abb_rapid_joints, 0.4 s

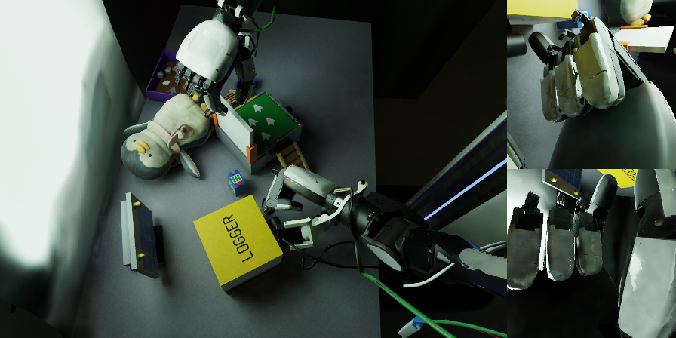R joints -2 -80 86 -140 24 79, 508 -4 189, -45 54 -71, -77 -64 0, 22, tips 41 97 68, 45 49 72, 24 75 5, 38 73 -10, 51 70 -25. L joints 57 -54 49 -5 -34 126, 419 182 62, 24 12 -96, 47 -88 0, 41, tips 34 -102 76, 36 -36 79, 22 -73 12, 37 -72 -1, 51 -71 -14. Camera 461 380 678, 1 -46 -89, -100 -2 0
T_ROB_R: MoveAbsJ [-2.0,-79.9,85.8,-139.5,24.4,78.9], vmax, fine, tool0;
T_ROB_R: g_MoveTo 22.1;
T_ROB_R: Set_thumb [41.4,96.7,67.8];
T_ROB_R: Set_index [45.2,49.1,72.5];
T_ROB_R: Set_middle [24.2,75.0,4.9];
T_ROB_R: Set_ring [38.0,72.6,-9.8];
T_ROB_R: Set_little [50.8,69.5,-25.2];
T_ROB_L: MoveAbsJ [57.3,-54.2,49.4,-5.4,-34.2,125.8], vmax, fine, tool0;
T_ROB_L: g_MoveTo 40.8;
T_ROB_L: Set_thumb [34.0,-102.2,76.1];
T_ROB_L: Set_index [36.4,-35.8,78.9];
T_ROB_L: Set_middle [22.0,-72.9,12.2];
T_ROB_L: Set_ring [37.0,-72.0,-0.6];
T_ROB_L: Set_little [51.4,-70.6,-13.7];

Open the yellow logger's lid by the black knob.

T_ROB_R: g_MoveTo 28.5;
T_ROB_R: Set_thumb [41.4,96.0,67.6];
T_ROB_R: Set_index [45.1,49.7,72.2];
T_ROB_R: Set_little [50.8,69.5,-25.3];
T_ROB_L: MoveAbsJ [57.3,-54.7,50.2,-4.7,-34.1,125.1], vmax, fine, tool0;
T_ROB_L: g_MoveTo 0.0;
T_ROB_L: Set_thumb [35.0,-91.6,73.4];
T_ROB_L: Set_index [37.2,-46.1,75.8];
